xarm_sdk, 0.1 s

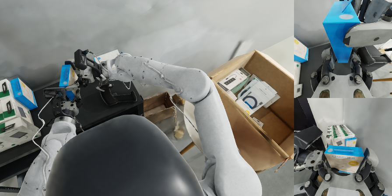R 607 53 460, 29 96 3, 96 -29 1, 114. L 580 58 383, 90 -38 -21, -39 -92 0, 37. Camera 77 -36 1081, 41 -22 -88, -48 -88 0
right.set_servo_cartesian([606.6, 52.8, 460.5, 18.6, -88.1, -125.5])
right.set_gripper_position(804)
left.set_servo_cartesian([580.2, 58.2, 382.7, 179.7, -77.9, -22.7])
left.set_gripper_position(260)

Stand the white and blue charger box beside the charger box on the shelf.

right.set_servo_cartesian([606.5, 52.9, 460.4, 18.7, -88.2, -125.6])
right.set_gripper_position(850)
left.set_servo_cartesian([580.1, 58.2, 382.7, 180.0, -78.0, -23.0])
left.set_gripper_position(212)
